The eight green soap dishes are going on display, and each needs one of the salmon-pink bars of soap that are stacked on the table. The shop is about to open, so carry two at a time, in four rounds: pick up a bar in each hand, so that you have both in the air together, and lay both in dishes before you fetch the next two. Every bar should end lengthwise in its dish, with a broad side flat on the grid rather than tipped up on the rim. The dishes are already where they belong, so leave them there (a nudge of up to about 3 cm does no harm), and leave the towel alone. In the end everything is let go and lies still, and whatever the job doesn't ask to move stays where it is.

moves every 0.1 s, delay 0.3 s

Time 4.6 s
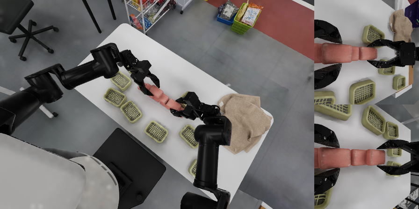C573 R523697310444572540558501581054e533633204 L499689326556572460442500419053e389634309

R482460476 L447493529
R472472463 L445498528500501500490
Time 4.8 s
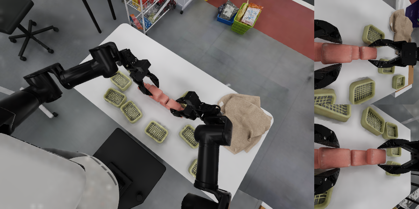C573 R523694309444573540559501581054e534633202 L497687326556572459441499419053e387633309

R466488455 L444503528
R465495454 L444505529500501500490
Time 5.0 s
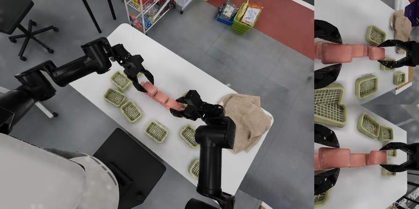C573 R521685306444573540559501581054e535633197 L488684331556572458440500420053e381631310

R466504452 L443506528
R466510453 L443508529500500501490
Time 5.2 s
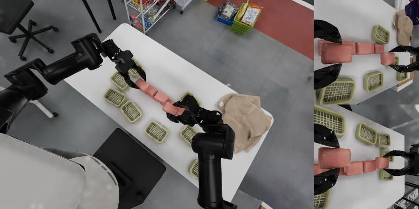C573 R515681298444573540559501581054e536633188 L477684336555572458439500421053e374629310

R473518462 L451508525500501501490
R478522470 L460508522
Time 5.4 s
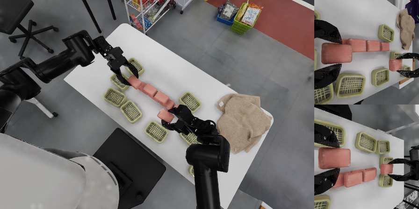C573 R508681289444572541559500581054e536634178 L466686341555572457438500422053e369627310

R488518483 L475506515
R494514492 L484505510
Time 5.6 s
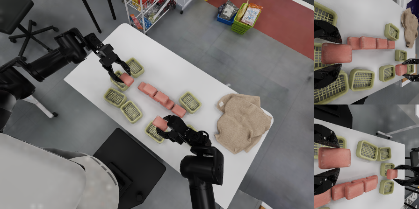C573 R502684280444572541559500581054e534635169 L455688346554572456437500423053e366625310

R499506499 L494501504
R499502500 L499499502
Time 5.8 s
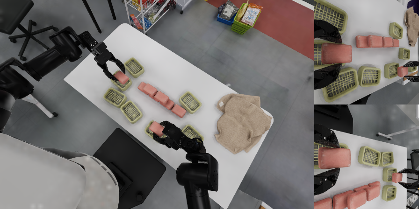C573 R499688275444572540559501581054e532635164 L447689350553572456436500423053e365624310

L502497501
L502497501
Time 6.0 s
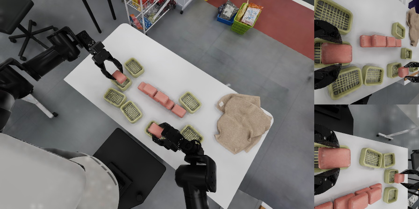C573 R498690274444572540559501581054e531635163 L445691351553572456437500423053e365624310

L502497501
L502497501
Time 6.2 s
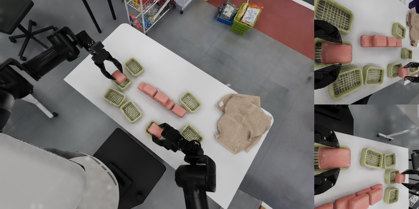C573 R498691273444572540559501581054e531635163 L444691351553572456437499423053e365624310

L502498500
hold
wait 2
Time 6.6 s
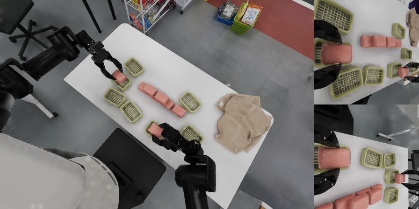C573 R498691274444572540559501581054e531635163 L445690352553572456437500423053e365624310

hold
R500505500 L499506500
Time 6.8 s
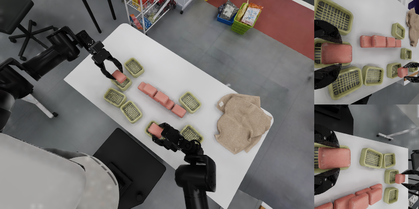C573 R498691274444572540559500581054e531635163 L445690352554572456437500423053e365624310

R499511500 L498511501
R499517499500501500490 L498517501
R499520498 L499519500
R499519497 L500518499
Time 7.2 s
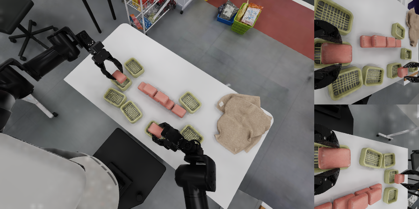C573 R498692274444572541558500581054e531636163 L445691352554572456437500423053e365625310

R500515498 L499515500
R500510499 L500509501
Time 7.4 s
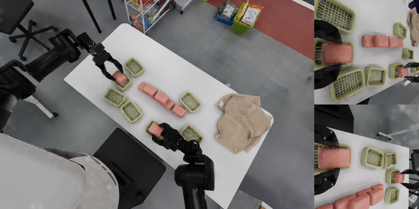C573 R498695274444572541559499581054e530636163 L444695352554572456437500423053e367626310

R500506499 L500506500
R500503499499501500514 L500503500500501500514
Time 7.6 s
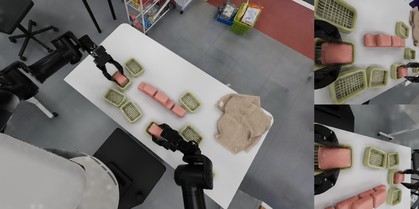C573 R498698274444572541559499581054e529637163 L444698352554572456437500423053e369627309

R500502499499501500513 L499502500500501500514
R500502499500500500511 L499501500500500500511
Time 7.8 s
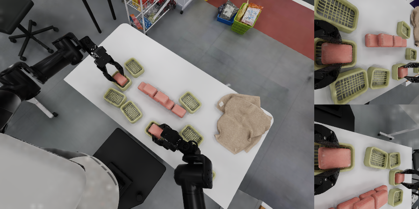C573 R498700274444572541559500581054e529637163 L444700352554572456437500422053e370628310

R500502499500500500505 L499502499500500501505
R500502498 L499502500
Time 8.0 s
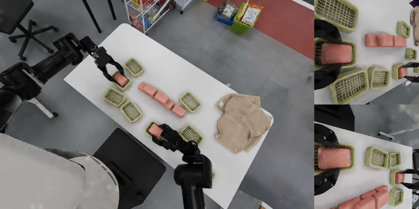C573 R498700274444572541559500580058e529637163 L445700352554572456437500423058e370628310

L498501500
hold
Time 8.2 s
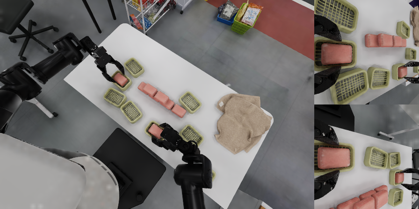C573 R497700274444572541559500581065e529637163 L445700352554571456437500423065e370628310

hold
hold
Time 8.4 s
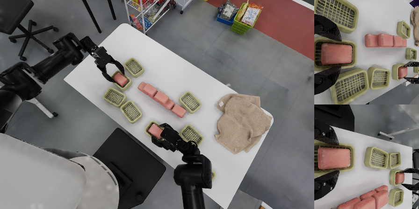C573 R497700274444572541559500580066e529637163 L445700352554572456437500423065e370628310

hold
R500491500 L500491500
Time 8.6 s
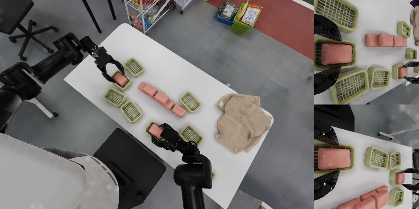C573 R497700274444572541559500580066e529637163 L444700352554572456436500423066e370628310

R500481501 L500482500
R503471520498500498513 L519471494501500499514
R507466539497500495513 L536467486501499499514
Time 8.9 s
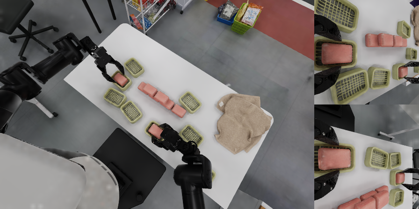C573 R497700273444572541560500580066e529637163 L444700352553572456437499423066e370627310

R508468559498498493510 L554472477501499498510
R509478565496498492500 L560481475
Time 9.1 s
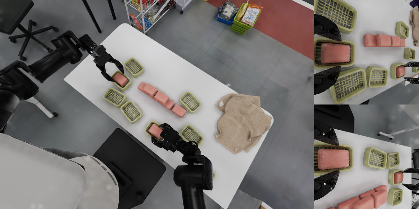C573 R498697274445573540560501580067e530637165 L445696351553572456437499422067e368627310

R511487569495499491500 L566488471500500499500
R511490569495499491500 L568490471500499499500
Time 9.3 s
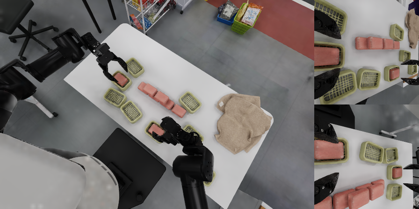C573 R500690283448577538560501580076e532637175 L454690348554572457438499421077e367626309

R510495559495499492500 L559494474
R509498550495500493500 L551496478500499499500
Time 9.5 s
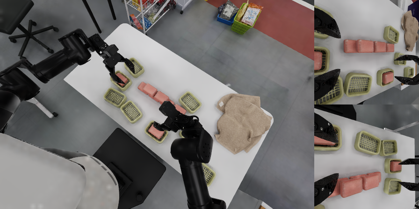C573 R502687296452581535560501580078e533636191 L466687343555572458440499420079e370628309

R506502533496500495500 L534500487
R503502520498499497500 L522501490
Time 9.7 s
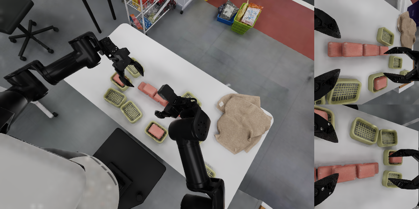C573 R504686309457585532559500580078e532633206 L478686338555572459440499420079e377631309

R502503508 L509502498
R500501502 L503500499
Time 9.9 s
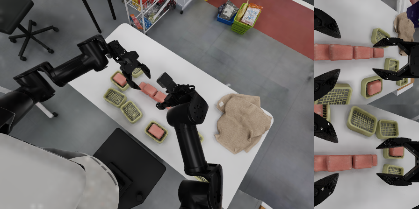C573 R506686318461587529560500580078e530629217 L487686334556572459441500419079e382633309

hold
hold
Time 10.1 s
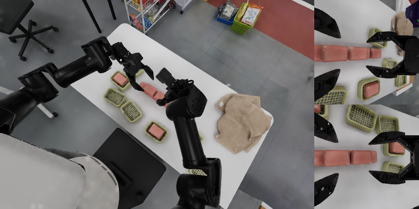C573 R506686322463588528559500580078e529627221 L491686333556572459441500419079e385633309

R499506500 L500505501
R498512499 L499512501
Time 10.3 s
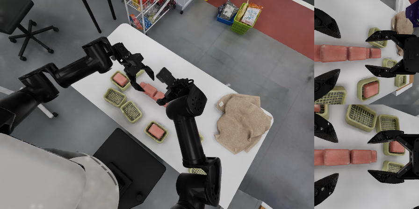C573 R507687322463589528559500580078e529627221 L491686332556572459441500419079e385633309

R498519499 L498519500
R498522499499499500500 L499522499500499500500
R499519499 L499520499
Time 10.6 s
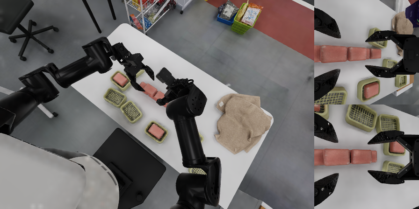C573 R507688322463588528559499581078e528627221 L491687333556572459441500419079e385634308

R500515499 L499516498
R500510499 L500510499
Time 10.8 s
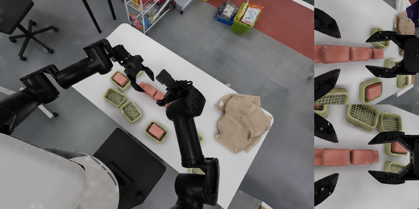C573 R506692322463589528559500581078e527628221 L491691333556572460442500419079e386635308

R499507499e504497499 L501507499
R499503500500500501460e505495500 L501503499500500500460
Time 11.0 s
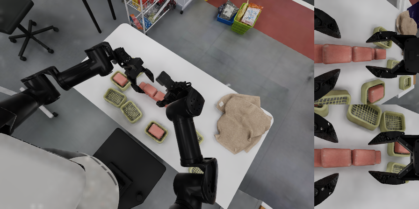C573 R506695322463589527559500581078e526629221 L490695333557572460442501419079e386635307

R501501500500499500460 L501502499500500500460
R501500501500500500467 L501501499500500500467
